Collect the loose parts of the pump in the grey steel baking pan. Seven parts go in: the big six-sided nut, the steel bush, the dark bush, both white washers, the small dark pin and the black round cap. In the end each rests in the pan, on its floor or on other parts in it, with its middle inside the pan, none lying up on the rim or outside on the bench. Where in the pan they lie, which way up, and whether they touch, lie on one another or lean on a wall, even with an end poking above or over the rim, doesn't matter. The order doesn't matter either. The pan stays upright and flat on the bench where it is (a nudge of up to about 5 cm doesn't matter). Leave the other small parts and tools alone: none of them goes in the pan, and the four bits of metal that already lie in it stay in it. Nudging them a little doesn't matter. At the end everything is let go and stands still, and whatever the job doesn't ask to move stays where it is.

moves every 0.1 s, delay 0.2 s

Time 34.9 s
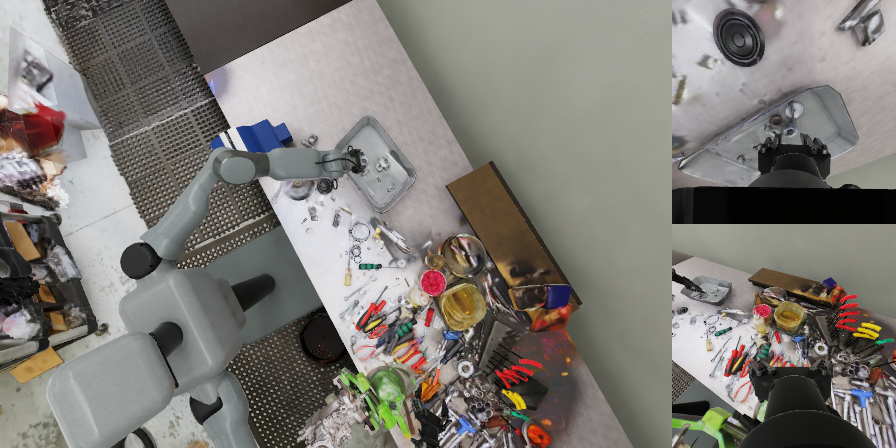C585 R588769134531583546583499445090e475684087 L540827346542586528482478596046e429715312

L494482494499500500494
L489464489499500500494
L481459475498502503495
L472470459495503507500
L466486449494503508500e488463499
L465495449495503508500e493466495
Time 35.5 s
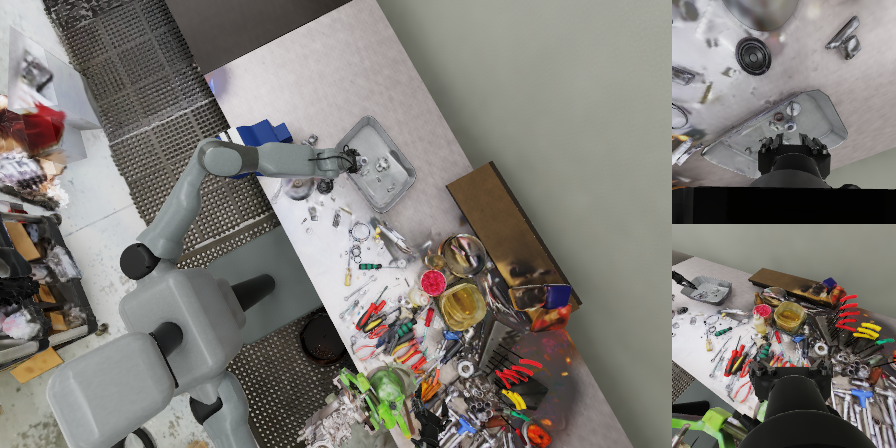C585 R588769134531583546583499445090e475684087 L530813335537590523483482597040e423703315

L461502450496503509500
L461503450496502509500
L461501450495503509500e498475491
L462501449495503509500e501472487
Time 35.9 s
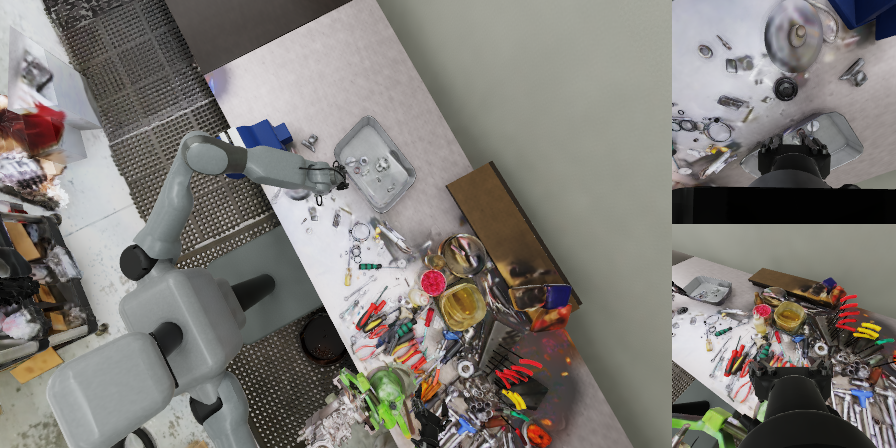C585 R588769134531583546583499445090e475684087 L516813318528594518487485598040e420693314

L462500453496503509500
L461501452496503509500
L461501452495502509500e504478485
L462501450495502509500e507476481
